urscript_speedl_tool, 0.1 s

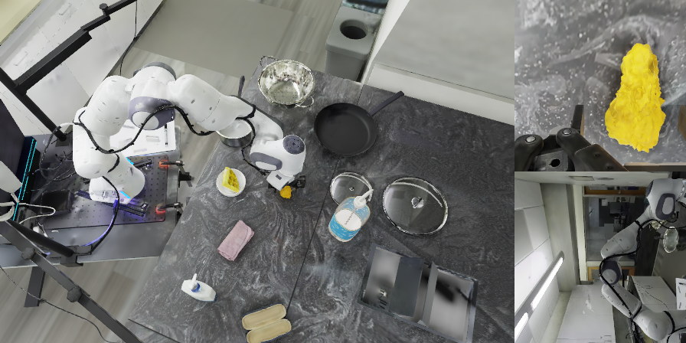R 82 1273 555, -3 100 -1, 100 3 1, 77. Camera 1291, -2 89 45, 100 2 0

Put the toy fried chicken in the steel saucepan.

speedl(in_tool([0.001, 0.001, -0.005, 0.00, 0.00, 0.00]), a=5)
rq_move(33)
